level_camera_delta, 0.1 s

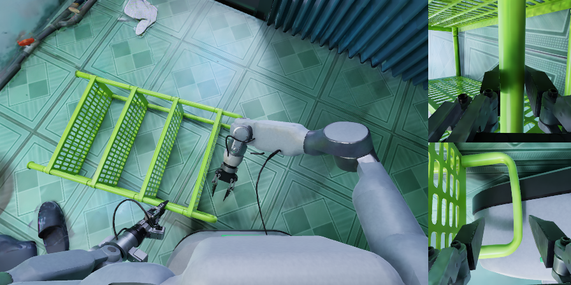R 19 954 23, -30 52 -80, 93 -3 -36, 46. L -189 928 -6, 44 68 58, -19 71 -68, 22. Camera 1103, 0 97 26, 100 0 0

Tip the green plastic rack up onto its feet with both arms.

R489467538506517497509 L500500500500500500478
